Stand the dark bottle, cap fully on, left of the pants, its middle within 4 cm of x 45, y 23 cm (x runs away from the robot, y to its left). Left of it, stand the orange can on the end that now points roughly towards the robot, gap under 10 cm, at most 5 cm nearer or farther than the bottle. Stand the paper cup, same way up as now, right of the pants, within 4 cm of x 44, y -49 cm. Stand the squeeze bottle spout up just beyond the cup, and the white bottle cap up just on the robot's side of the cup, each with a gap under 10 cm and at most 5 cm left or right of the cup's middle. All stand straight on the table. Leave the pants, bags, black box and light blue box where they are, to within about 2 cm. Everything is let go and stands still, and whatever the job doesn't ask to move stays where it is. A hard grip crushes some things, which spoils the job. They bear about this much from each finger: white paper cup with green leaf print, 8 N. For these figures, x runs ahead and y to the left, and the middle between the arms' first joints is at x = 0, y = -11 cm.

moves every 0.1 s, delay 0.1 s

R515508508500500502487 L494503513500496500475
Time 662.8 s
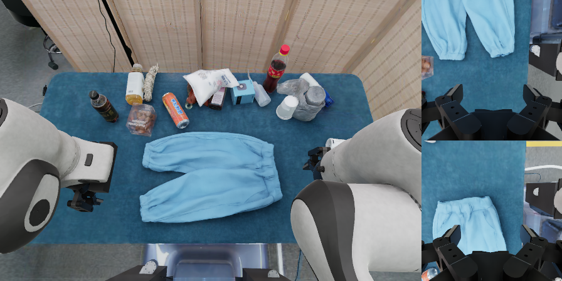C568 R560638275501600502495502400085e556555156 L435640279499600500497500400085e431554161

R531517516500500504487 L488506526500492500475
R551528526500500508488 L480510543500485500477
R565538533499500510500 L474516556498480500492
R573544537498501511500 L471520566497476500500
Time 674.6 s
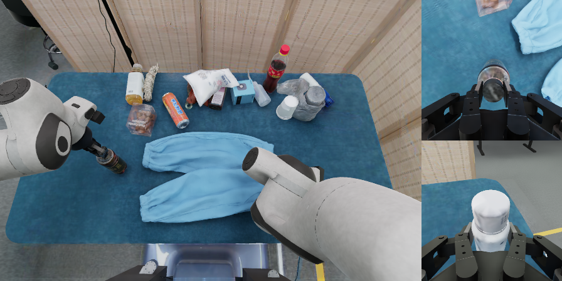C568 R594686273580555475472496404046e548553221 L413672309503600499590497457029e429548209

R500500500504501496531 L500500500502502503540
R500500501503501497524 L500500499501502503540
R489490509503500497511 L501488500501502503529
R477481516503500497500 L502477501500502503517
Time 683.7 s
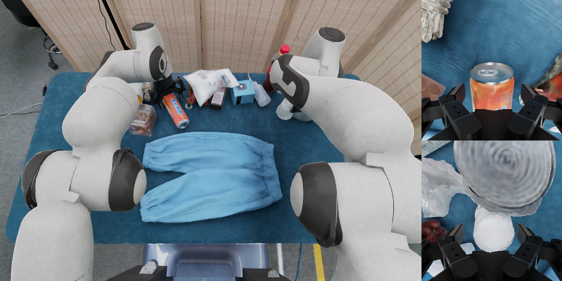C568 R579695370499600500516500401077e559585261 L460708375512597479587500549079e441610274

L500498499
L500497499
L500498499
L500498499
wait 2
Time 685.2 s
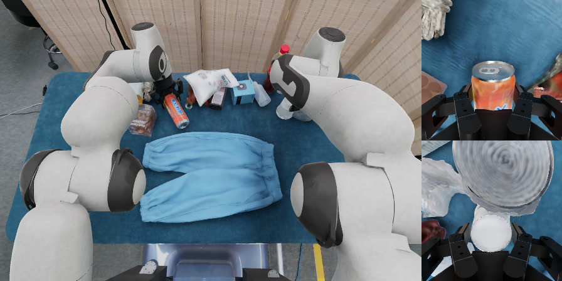C568 R579695369499600500516500401058e559585261 L460708375512597479587500549053e441609274

L500500501500500500460
hold
R500503500
R501506499
R502508499
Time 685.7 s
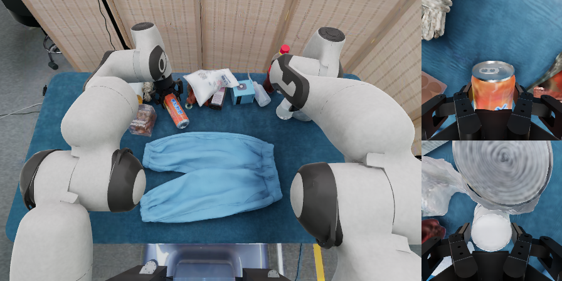C568 R579695369499600500516500401058e559585261 L460708375512597479587500549053e441609274

R502510500
R502511501
R502512502
R502513503
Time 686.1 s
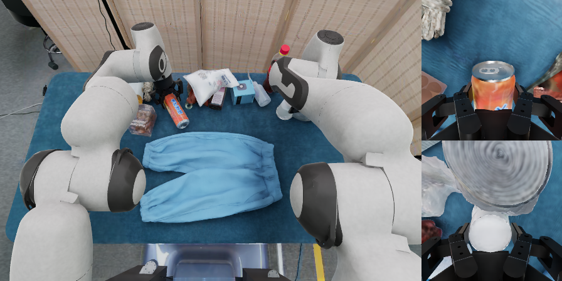C568 R579697368500600499516499401058e559585261 L460708375512597479587500549053e441609274

R501514504
R501515505
R501515506
R501515507
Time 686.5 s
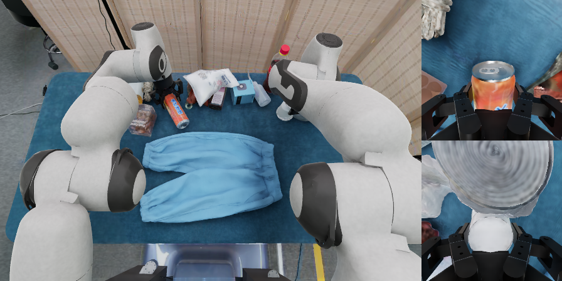C568 R579698367500600499516499401058e559585261 L460708374512597479587500549053e441609274

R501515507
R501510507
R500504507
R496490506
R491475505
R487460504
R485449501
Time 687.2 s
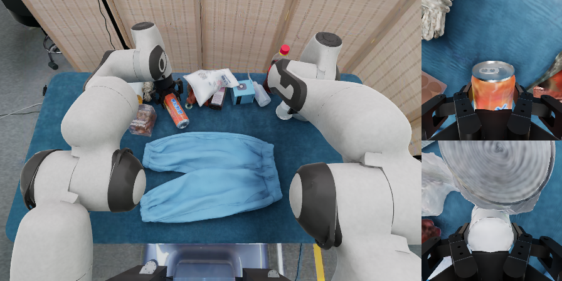C568 R578696368500600500516500401058e559584261 L460707375512597479587500549053e441609274

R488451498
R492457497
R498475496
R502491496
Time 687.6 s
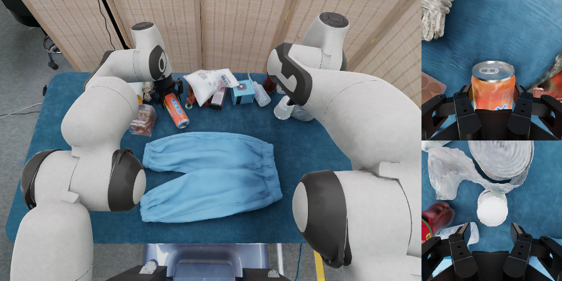C568 R573681369498600501516502401058e557578256 L460708375512597479587500549053e441610274

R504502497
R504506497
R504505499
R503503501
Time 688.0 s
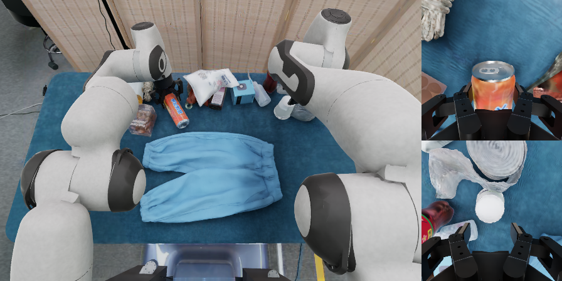C568 R573680367499600501516501401058e557576255 L460708375512597479587500549053e441610274

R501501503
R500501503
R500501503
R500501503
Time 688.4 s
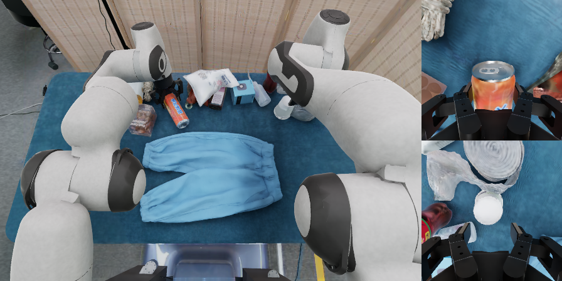C568 R573680367500600500516500401058e557577255 L460708375512597479587500549053e441610274

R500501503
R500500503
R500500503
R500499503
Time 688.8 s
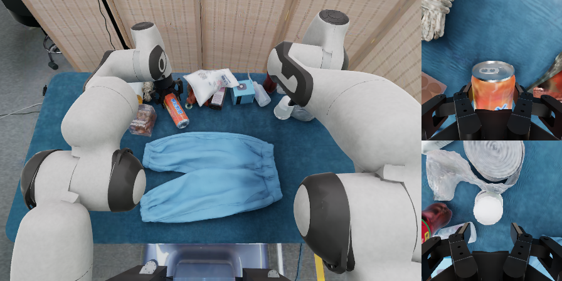C568 R573680367500600500516500401058e557577255 L460708375512597479587500549053e441610274

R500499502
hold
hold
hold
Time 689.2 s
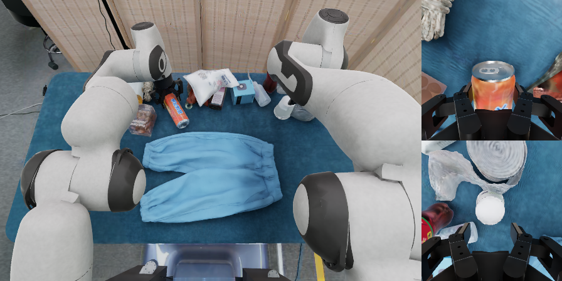C568 R573680368500600500516500401058e557577256 L460708375512597479587500549053e441610274

hold
R505507502500500501519 L498485498
R509514504500500501519 L496470496
R511522505500500501518 L493446493501507500490
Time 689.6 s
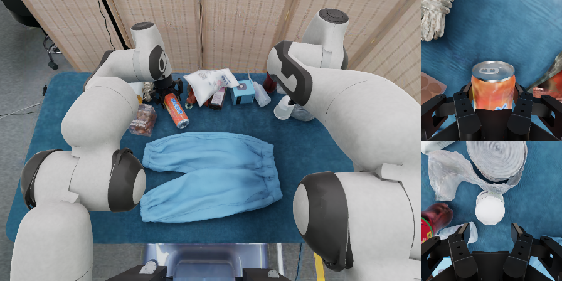C568 R574680368500600500516500401065e557578256 L460707375512597479587500549053e441609274

R512529506500500501506 L490425490502513500490
R508529507 L488415486505524499490
R504528507 L488414483507531498490
R500522507502498501500 L486421477509535497490
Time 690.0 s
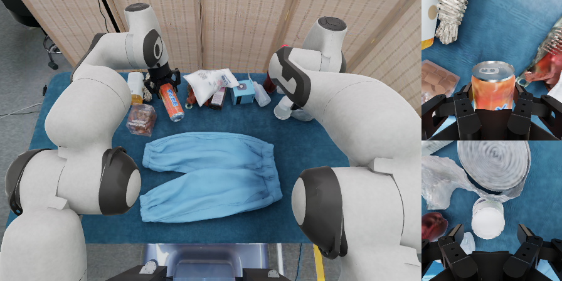C568 R577688368501600498514498401077e558581259 L458690377509598482593498537053e441600271

R498517506503498502500 L485428471510537496490
R498512506503498502500 L480436465512537495490
R498509505503498502500 L474440462514537494490
R498505504502498502500 L465448454517535493490
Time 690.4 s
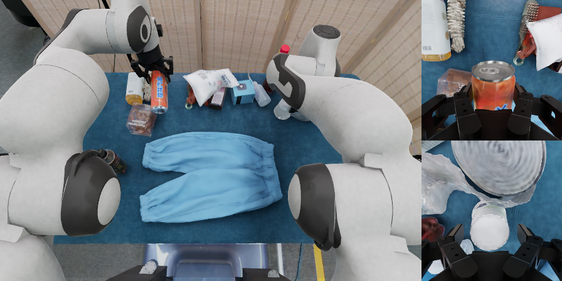C568 R577694368502600498514498401077e558584261 L454667374507599490600493502053e438583262

R498503504502498502500 L458455446518534492490
R498501504502498502500 L451468438520532490490
R498500504502498502500 L449478431521531488490
R498500504502498503500 L448491428523528485490
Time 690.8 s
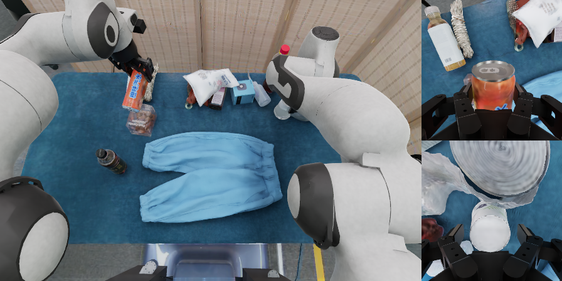C568 R577695368502600498514498401077e558585261 L442654366513599505593489465053e432565246

R498500504502498503500 L447500427524526484490
R498501503502499502500 L447507428525523482490
R499501502 L449509433525520482490
R498501501 L464506449520513487490
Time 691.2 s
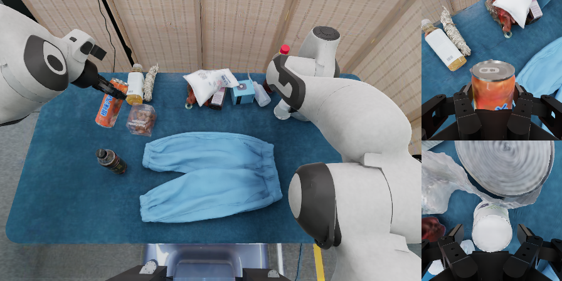C568 R577695369501600499515499401077e559585261 L426653350534592518576484437053e426554229

R498501500 L463505453521511486490
R498501499 L464503455523511483490
R498500499 L460503451526512478490
L452505447527512476490
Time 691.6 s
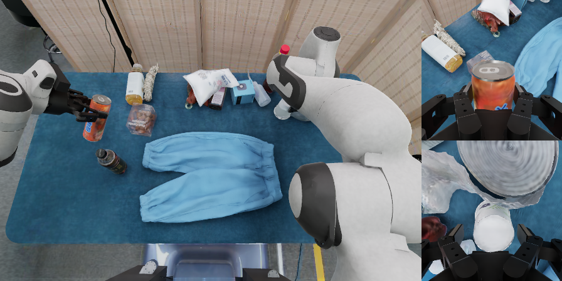C568 R577695370501600500516500401077e559585261 L415656338552580528562486423053e422552222

L450507448528510474490
L452511453528508472490
L456521462526506471490
L458530469525505471490
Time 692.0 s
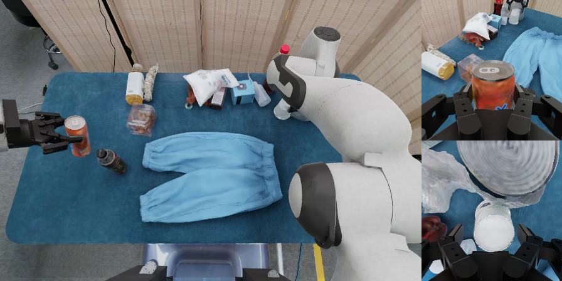C568 R577695370500600500515500401077e559585261 L400658320575556535547492412053e413554222

L462540480520503476490
L465545488517501481490
L473543497512499488490
L481536503508497492490
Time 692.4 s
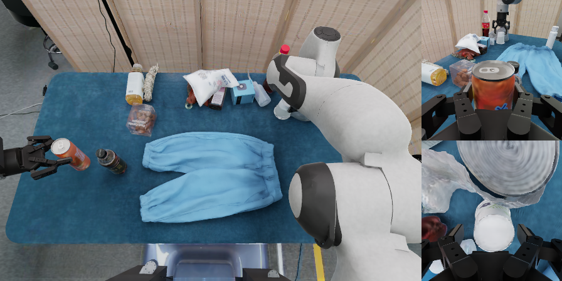C568 R577695370500600500515500401077e559585261 L390669309588531536539496408053e398564231

L488526506506496496490
L492519507505496497490
L493513506505495498490
L494511505505495498490
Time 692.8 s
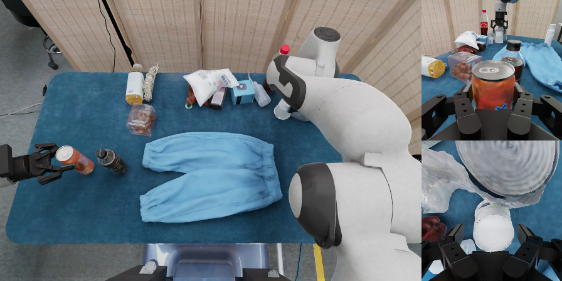C568 R577695370500600500515500401077e559585261 L387680308590527535538496407053e391572237

L494510505505495498490
L494509505505495499490
L494506505505494499490
L494503505505494499490
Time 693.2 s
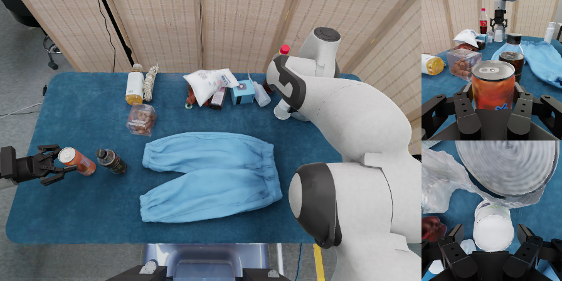C568 R577695370500600500515500401077e559585261 L387683308590526535537497407053e389574239

L494501505504494499490
L494501505504494499490
L494501505504494499490
L494501505504494499490
L495502503503495499490
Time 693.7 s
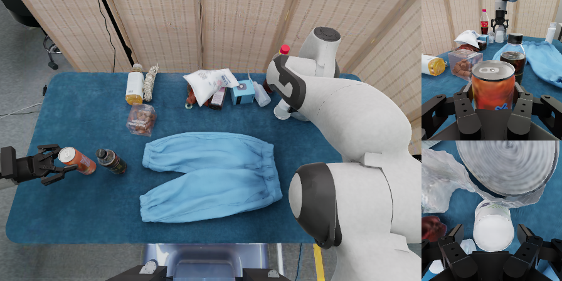C568 R577695370500600500515500401077e559585261 L387684309589526537538498408053e389575239

L496502501502497500490
L498501499
hold
L502501499
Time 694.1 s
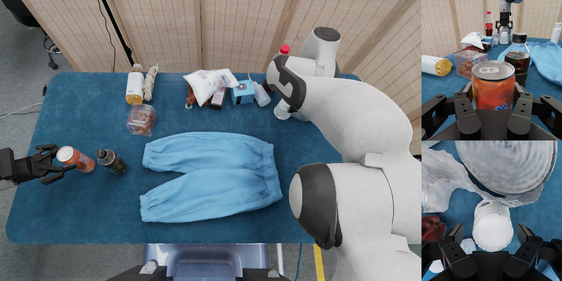C568 R577695369500600500515500401077e559585261 L385684310588524540541500409053e388575239

L502501499
L503501499
L503501499
L503501499
L502501499
L502501499
R501500500500500500481 L502501499
R501500500500500500481 L502501499
R500500500500500500482 L502501499
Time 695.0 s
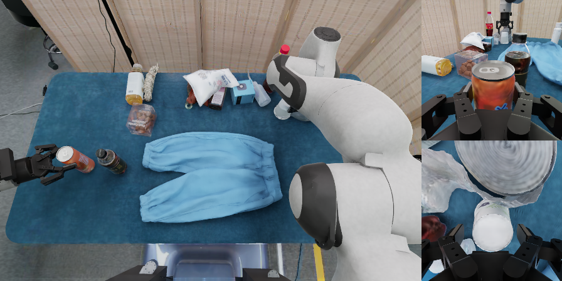C568 R577695369500600500515500401069e559585261 L385684310588524540542500409053e388575239

L502501499
L502501499
L502501499
L502501499
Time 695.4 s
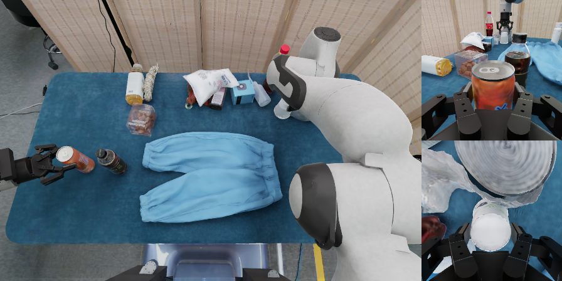C568 R577695369500600500515500401058e559585261 L385684310588524540542500409053e388575239

L502501499
L502501499
L502501499
L502501499
L502501499
R500503500 L502501499
R500506500 L502501499
R500509500 L502501499
R500512501 L502501499
R500514501 L502501499
R500515502 L502501499
R500516503 L502501499
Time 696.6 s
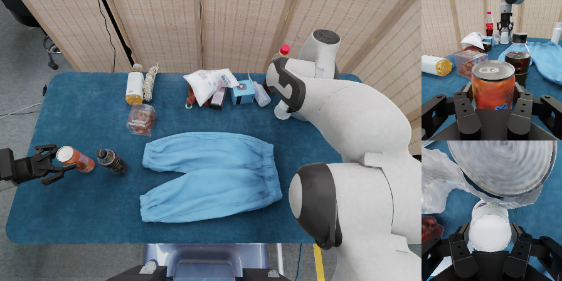C568 R577696368500600500515500401058e559585261 L385684310588524540542500409053e388575239

R500517504 L502501499
R499516505 L502501499
R499516505 L502501499
R499517505 L502501499
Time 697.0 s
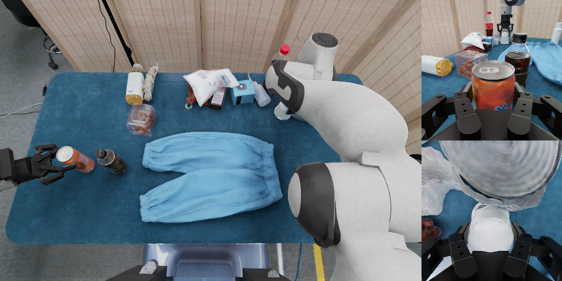C568 R577699368500600499515499401058e559585262 L385684310588524540542500409053e388575239

R499519505 L502501499
R498512505 L502501499
R497505505 L502501499
R492493505 L502501499
R487481506 L502501499
R483465506 L502501499
R483451505 L502501499
R487448503 L502501499
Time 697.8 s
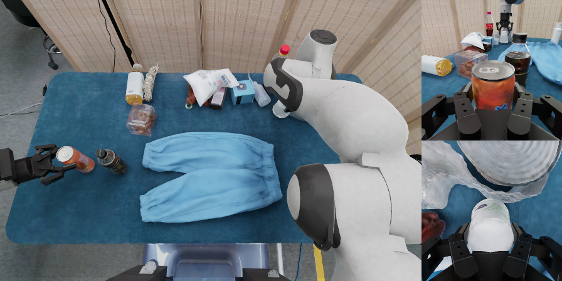C568 R574694369500600501516501401058e558584261 L385684310588524540542500409053e388575239

R492450501 L502501499
R498467500 L502501499
R502484500 L502501499
R503497501 L502501499
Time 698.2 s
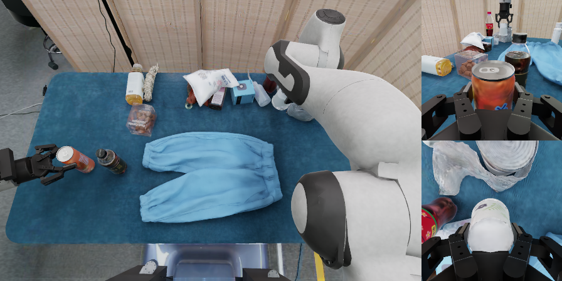C568 R570680370498600502517502401058e557578257 L385684310588524540542500409053e388575239

R504504501498502498500 L502501499
R503504501498501498500 L502501499
R503504501498501498500 L502501499
R503504502 L502501499
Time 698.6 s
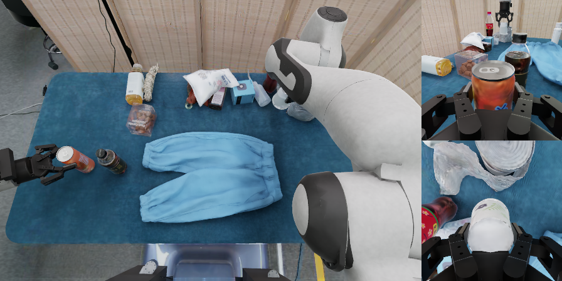C568 R570679369498600501517501401058e557578256 L385684310588524540542500409053e388575239

R504502503 L502501499
R503501504 L502501499
R502499504 L502501499
R501499503 L502501499
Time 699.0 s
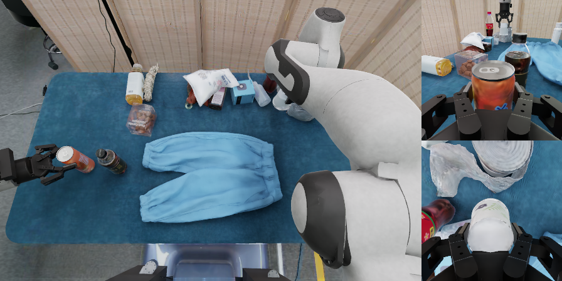C568 R571680369500600500516500401058e557578257 L385684310588524540542500409053e388575239

R501499502 L502501499
L502501499
L502501499
L502501499
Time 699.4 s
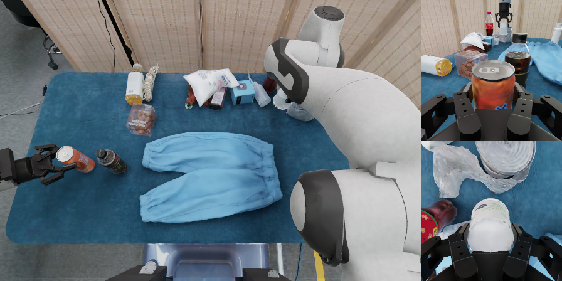C568 R571680370500600500516500401058e557579257 L385684310588524541542500409053e388575239

L502501499
L502501499
L502501499
L502501499
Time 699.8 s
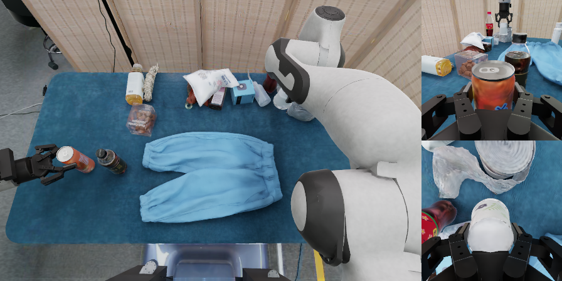C568 R571680370500600500516500401058e557579257 L385684310588524541542500409053e388575239

L502501499
L502501499
L502501499
R504500485 L501500499500500500525
R508501471 L500500500500500500525
R515502448 L500500500500500500525
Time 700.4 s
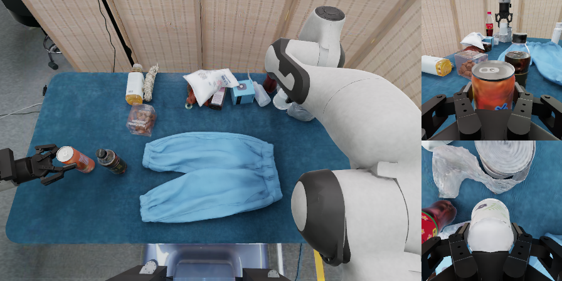C568 R572681369500600499516499401058e557578257 L385684310588524541542500409056e388575239

R520501428 L500500501500500500519
R523498412 L491497498500500501506
R523496401 L483495496
R523495397 L472491492
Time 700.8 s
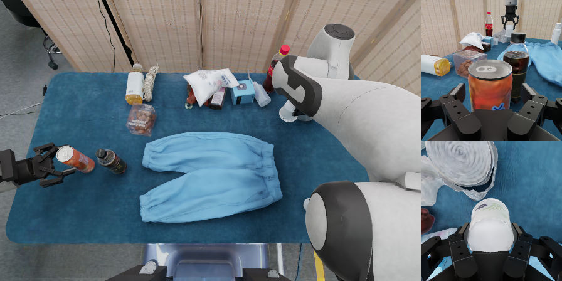C568 R578683355501600498515498401058e559570249 L386684309588524541542499409078e388575239

R522497396 L464488488
R521501399 L456482484
R520505402 L450480480
R517511414 L450479477499504500500
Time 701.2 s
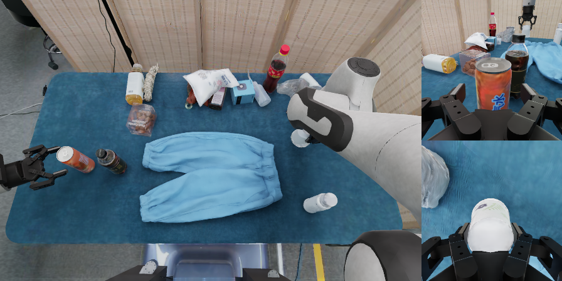C568 R586684329501600498515498401058e561559234 L378682306587524544545501411078e387575238

R514514425503499501500 L451479477498504500500
R509516443503499500500 L456479480497504499500
R506517457 L461480482496504499500
R503517470 L467482485496505499500
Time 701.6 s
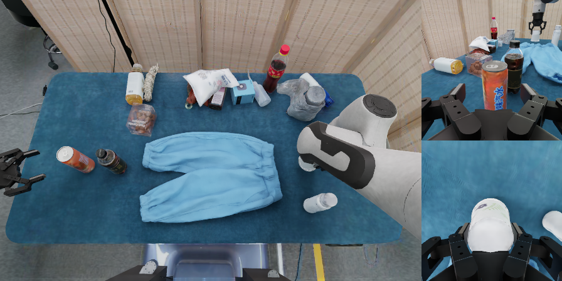C568 R591689309500600498514498401058e563553224 L366675301586523545546503411078e384575234

R502517479 L471484486496505499500
R502516485 L479490489496505499500
R503516489 L485496491495505499500
R503516492 L489500492495505499500
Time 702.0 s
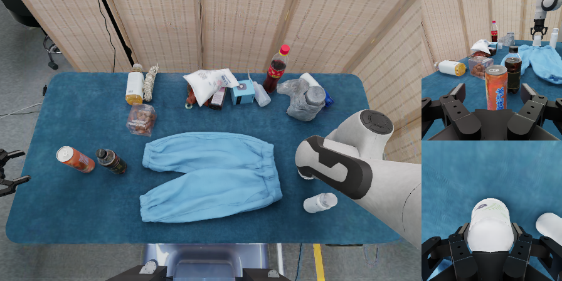C568 R591694304501600499515499401058e563553223 L360670299586523545545504411078e382575232

R503516493 L491502493495505499500
R502512495 L492502493495504499500
R502509495 L491503493495504499500
R501505496 L491501495496503500500
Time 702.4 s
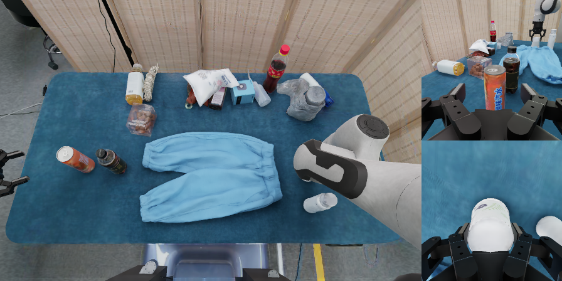C568 R592697303502600498516498401058e563554225 L360670298587523543544502410078e382575232

R501503497 L491500498498502500500
R501503497 L494499500
R501503497 L498498502
R500503496 L501499502
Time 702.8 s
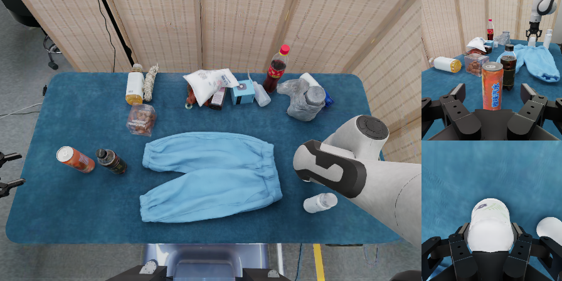C568 R592698303502600499516499401058e563554226 L357670297588524541542499409078e380577232

R500502496 L502499501
R500501497 L502499500
hold
hold
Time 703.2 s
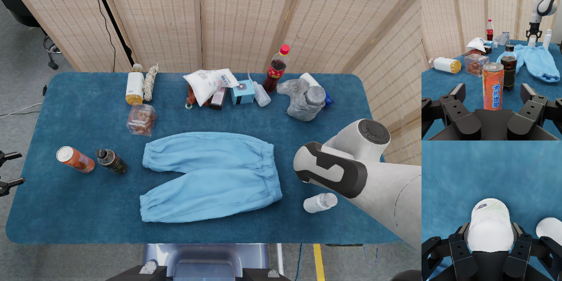C568 R592699302501600500516500401058e564554226 L357670297588524540542500409078e380577232

hold
hold
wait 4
R499499500
R498499501
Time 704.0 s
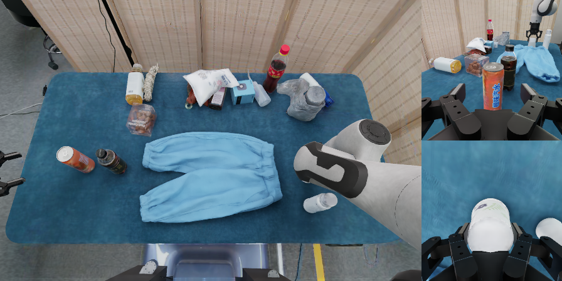C568 R592699302501600500516500401058e564554226 L357670297588524540542500409078e380577232

R499499500
R499499500
hold
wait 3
R500499500500500501519
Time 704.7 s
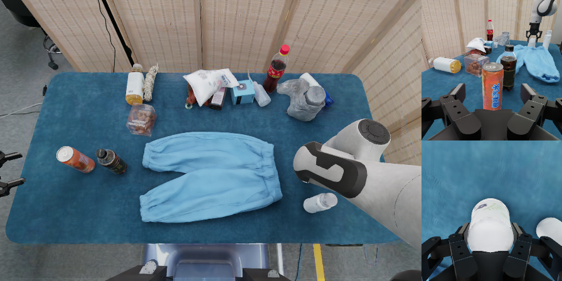C568 R592699302501600500516500401058e563554226 L358670297588523540542499409078e380577232

R499500500500500501519
R499501500500500500518
R500501500500500500506
R500484500
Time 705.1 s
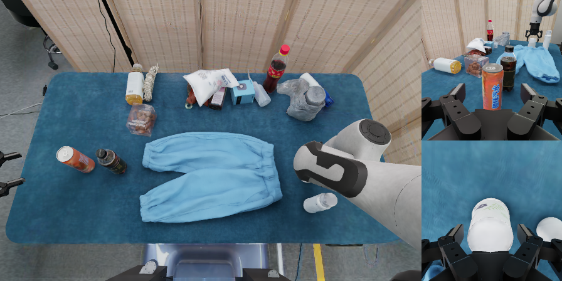C568 R592699302500600500515500401077e563554225 L358670297588524541542500409078e380577232

R500467500
R497442506501495499500
R495422511502489498500
R491421521505480495500
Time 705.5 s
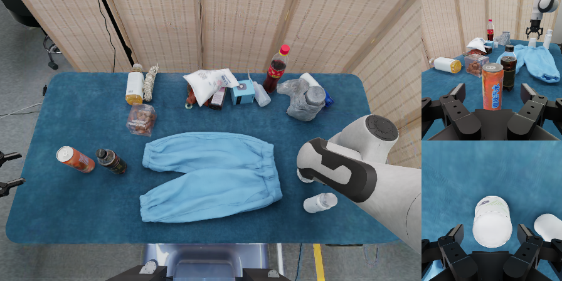C568 R591691303499600501518501402077e563552219 L358670297588524541542500409078e380577232

R489428527508472494500
R486447535509466492500
R484463540509463491500
R482482547508462490500
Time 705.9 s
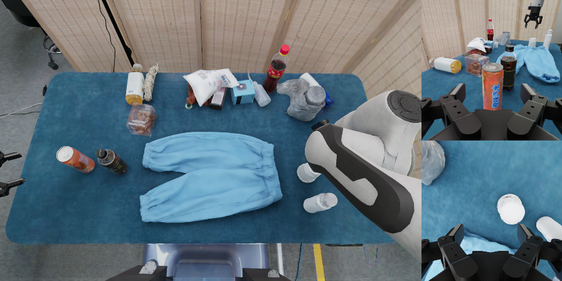C568 R586668312500599512543511411077e562548206 L358670297588524541542500409078e380577232

R481494554509462490500
R481507558509462490500
R481517562509462490500
R480527564509463491500
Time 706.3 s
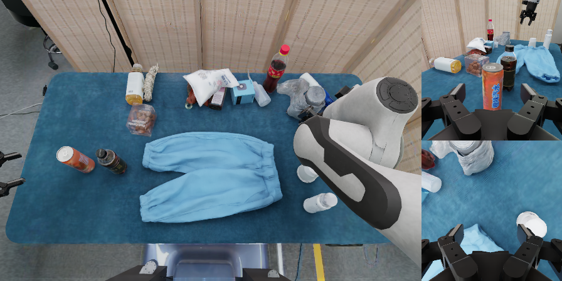C568 R579663325501597525576515436077e561549208 L358670297588524541542500409078e380577232

R480532564509463491500
R480537564510463492500
R480538563510463492500
R482540562510463492500
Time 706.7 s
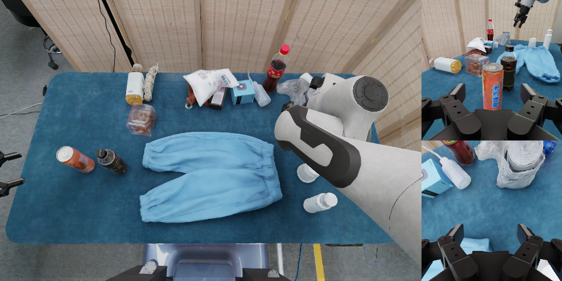C568 R572669340497593536595514472077e559552221 L358670297588524541542500409078e380577232

R483540561510463492500
R483540560510464493500
R482540560510465494500
R482538558509469496500
